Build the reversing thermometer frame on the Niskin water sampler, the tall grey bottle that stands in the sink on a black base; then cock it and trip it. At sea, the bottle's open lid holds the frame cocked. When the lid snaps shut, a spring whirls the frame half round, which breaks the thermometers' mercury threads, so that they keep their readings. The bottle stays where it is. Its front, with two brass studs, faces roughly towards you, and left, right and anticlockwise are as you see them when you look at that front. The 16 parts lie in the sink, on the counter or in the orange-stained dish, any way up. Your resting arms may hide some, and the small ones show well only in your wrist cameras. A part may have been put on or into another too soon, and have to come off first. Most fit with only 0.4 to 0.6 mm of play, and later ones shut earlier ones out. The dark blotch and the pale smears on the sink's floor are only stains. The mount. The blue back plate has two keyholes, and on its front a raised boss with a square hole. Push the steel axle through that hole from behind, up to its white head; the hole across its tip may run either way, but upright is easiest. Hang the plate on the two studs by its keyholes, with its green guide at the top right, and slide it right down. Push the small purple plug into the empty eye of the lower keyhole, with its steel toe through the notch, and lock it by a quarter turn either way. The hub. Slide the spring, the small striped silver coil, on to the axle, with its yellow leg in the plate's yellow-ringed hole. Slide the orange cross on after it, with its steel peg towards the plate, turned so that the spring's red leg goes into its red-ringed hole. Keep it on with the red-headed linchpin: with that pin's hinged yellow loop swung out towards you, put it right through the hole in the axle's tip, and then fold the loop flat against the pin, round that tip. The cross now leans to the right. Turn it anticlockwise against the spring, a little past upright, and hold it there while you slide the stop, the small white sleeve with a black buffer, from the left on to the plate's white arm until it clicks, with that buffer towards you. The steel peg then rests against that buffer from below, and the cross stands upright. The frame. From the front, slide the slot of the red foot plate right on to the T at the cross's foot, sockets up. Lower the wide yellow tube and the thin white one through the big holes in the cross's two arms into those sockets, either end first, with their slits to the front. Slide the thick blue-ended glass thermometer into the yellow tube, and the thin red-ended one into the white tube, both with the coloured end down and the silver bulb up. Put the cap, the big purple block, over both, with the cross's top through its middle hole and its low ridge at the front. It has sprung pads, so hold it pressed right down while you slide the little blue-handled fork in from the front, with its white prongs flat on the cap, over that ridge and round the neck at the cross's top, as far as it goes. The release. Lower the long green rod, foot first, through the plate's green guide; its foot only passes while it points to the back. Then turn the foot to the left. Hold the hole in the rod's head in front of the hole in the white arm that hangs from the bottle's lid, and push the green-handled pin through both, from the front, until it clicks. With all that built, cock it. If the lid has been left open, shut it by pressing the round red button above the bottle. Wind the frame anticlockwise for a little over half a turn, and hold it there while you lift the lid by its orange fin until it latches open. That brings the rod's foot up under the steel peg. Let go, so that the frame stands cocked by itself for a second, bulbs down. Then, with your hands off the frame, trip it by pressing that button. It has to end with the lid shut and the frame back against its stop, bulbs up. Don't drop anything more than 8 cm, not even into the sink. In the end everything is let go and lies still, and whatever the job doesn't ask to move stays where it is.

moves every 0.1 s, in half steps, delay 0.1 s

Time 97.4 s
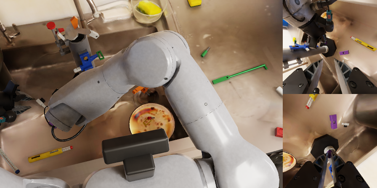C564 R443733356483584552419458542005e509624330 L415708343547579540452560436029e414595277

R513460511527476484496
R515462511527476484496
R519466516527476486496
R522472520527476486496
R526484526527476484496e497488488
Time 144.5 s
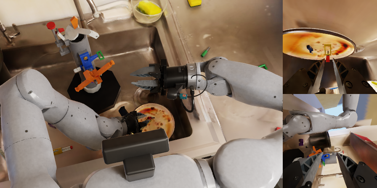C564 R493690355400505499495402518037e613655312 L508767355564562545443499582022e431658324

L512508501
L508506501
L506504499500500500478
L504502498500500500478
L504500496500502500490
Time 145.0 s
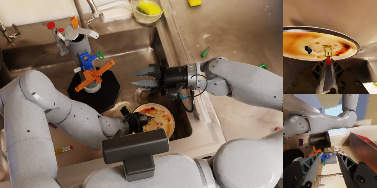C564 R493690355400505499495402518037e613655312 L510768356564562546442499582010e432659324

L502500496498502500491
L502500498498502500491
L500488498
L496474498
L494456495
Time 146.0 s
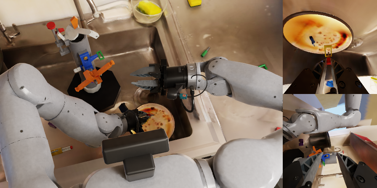C564 R493690355400505499495402518037e613655312 L509759355564562544443500582010e428648323

L490468497494486501491
L480438494488470503491
L473422492486468503491
L461426489486468503491
L453426490486466505491
L453426488486466505491
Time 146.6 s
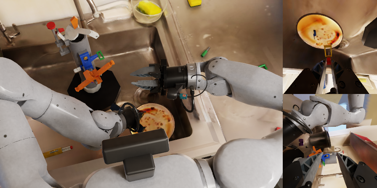C564 R493690355400505499495402518037e613655312 L499744353546572552421507561010e421636318

L457424490488466503491
L455426488486468503491
L455426488486468503491
L454424494488466503491
L457426492488466503491
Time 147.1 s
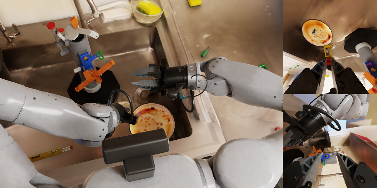C564 R493690355400505499495402518037e613655312 L485726349525582552405510531010e412623306

L454426494488466505491
L454426494488468505491
L454424494490468503491
L453428506490466503491
L450430516488466505491
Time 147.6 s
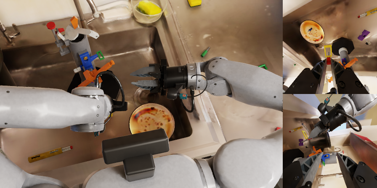C564 R493690355400505499495402518037e613655312 L472710346506590544400507498010e406614295

L465452529494476503491
L483474535498486502491
L486490525496488502491
L488490525496488502491
L488492525494488501491
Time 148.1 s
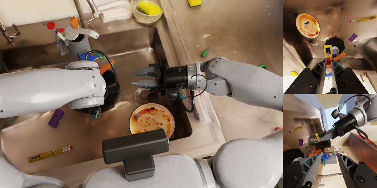C564 R493690355400505499495402518037e613655312 L466702353496592538402504480010e407611293

L488492523496488502491
L490496525496488502491
L494500528494490501491
L494500528496490502491
L494500524496490502491
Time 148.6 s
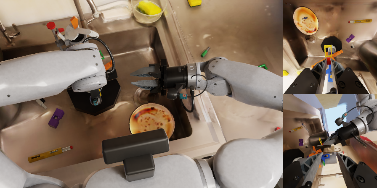C564 R493690355400505499495402518037e613655312 L463701359492594533405502470010e410611296

L494500522496490502491
L496500520496492502491
L496502518496494502491
L497502516498494502491
L499504512498494502491
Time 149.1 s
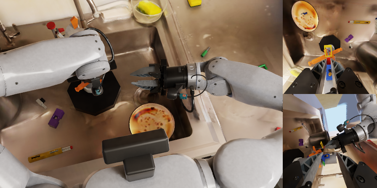C564 R493690355400505499495402518037e613655312 L462701363489595530407500464010e413611299

L499508510
L499510510498496502491
L497510508
L497508508498496500491
L497508506498496500491
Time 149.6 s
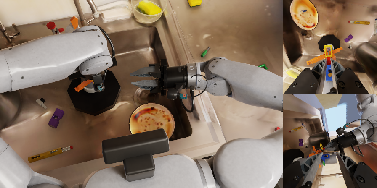C564 R493690355400505499495402518037e613655312 L461703366487595528408499461010e415612302

L497508506498496502491
L498508504
L497506506498496502491
L497506506
L499506506
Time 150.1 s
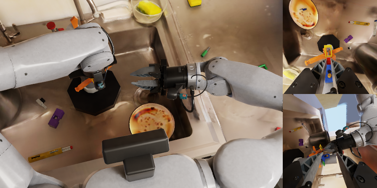C564 R493690355400505499495402518037e613655312 L461704367486595526409498459010e416612303

L499508506500496500491
L497508506
L497508506498496500491
L499506506
L500506504
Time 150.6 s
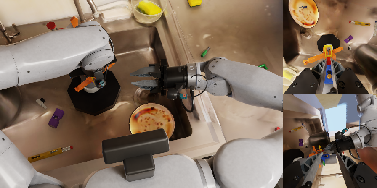C564 R493690355400505499495402518037e613655312 L461705369485596525410498456010e417613305

L500506502
L500504500
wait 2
L500504500
L502504500502502502491
L502506500
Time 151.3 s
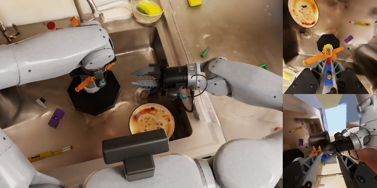C564 R493690355400505499495402518037e613655312 L460706369485595526410497457010e417613305

L502508500
L500510500
L500508500
L500506500
L500506500
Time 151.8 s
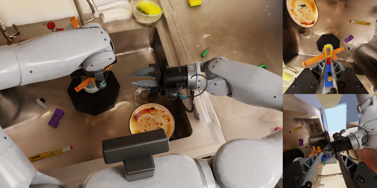C564 R493690355400505499495402518037e613655312 L460707369485595526410497457010e417614306

L500506500
L500506500
L502506500
L502508500
L500508500
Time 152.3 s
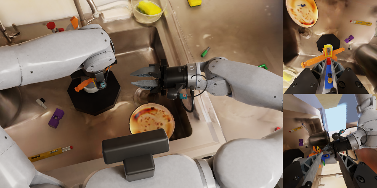C564 R493690355400505499495402518037e613655312 L461708369485595526410497457010e417614306

L500508500
L498508502
L498508502
L500510502
L500510502
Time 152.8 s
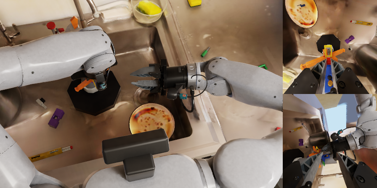C564 R493690355400505499495402518037e613655312 L461710369485595526410497457010e418615307

L500506502
L500506502
L500508502
L498508502
L498508502
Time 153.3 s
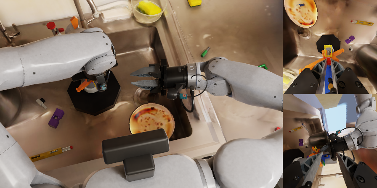C564 R493690355400505499495402518037e613655312 L461712369485595526410497457010e418616307

L500508502
L500508502
L498508502
L498510502
L498510502
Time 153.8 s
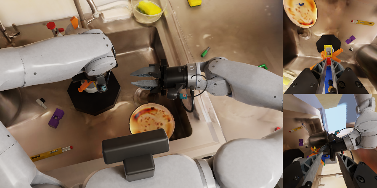C564 R493690355400505499495402518037e613655312 L461713369485595526410497457010e418616308

L498510502
L498508502
L500500500
hold
L500500500
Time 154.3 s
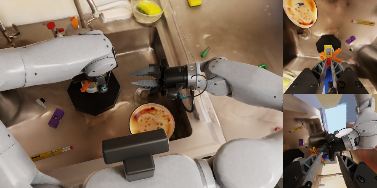C564 R493691355400505499495402518037e613654313 L461714369485595526410497457010e418617308

hold
R502504502500500496500e500498502
R503518508505496490500e495494510
R508532519512492481500e488486521
R517548532519488471500e483476531
R530554549523486462500e479466534
R546556566528488454500e477454534
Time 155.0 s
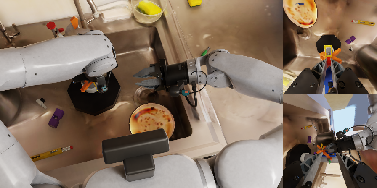C564 R498703362405530493470405504037e610648318 L461714369485595526410497457010e418617308

R567548584530490450500e475442530
R590538598533494445500e476434524
R607520608533498445500e477428514
R615498606531502448500e480430504
R612482596526506454500e484438497
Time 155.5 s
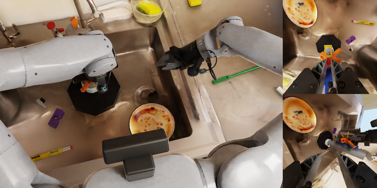C564 R521712383427568501433428482037e605636322 L461714369485595526410497457010e418617308

R594474574521506466500e489452493
R560478547514504479500e492470495
R524488520505502490500e496486498
R506496505
hold
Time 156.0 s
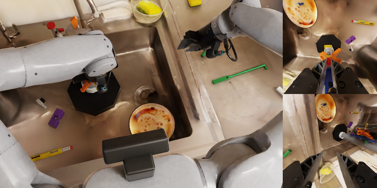C564 R535708393440579510421443478037e603628321 L461714369485595526410497457010e418617308

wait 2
L500498498
hold
L500498500500500500514
L500498500500500500509
L500498500500500500506
hold
